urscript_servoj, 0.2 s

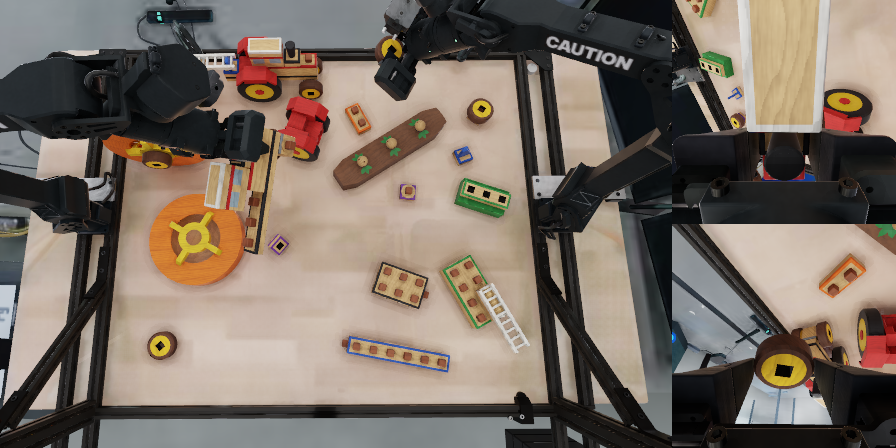R joints -37 94 74 -35 1 -10, 267 -124 176, 37 44 -82, -86 50 -12, 52. L joints 11 77 71 -44 2 -66, 59 100 242, 9 -63 -77, 27 76 -59, 31. Camera -172 -22 805, 20 0 -98, -1 -100 0
servoj([-0.6471, 1.6396, 1.2966, -0.6095, 0.0190, -0.1715]) # right
rq_move(90) # right
servoj([0.1890, 1.3383, 1.2323, -0.7737, 0.0331, -1.1448]) # left
rq_move(155) # left

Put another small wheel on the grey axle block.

servoj([-0.5601, 1.6047, 1.3549, -0.6100, 0.0239, -0.2294]) # right
rq_move(220) # right
rq_move(255) # left
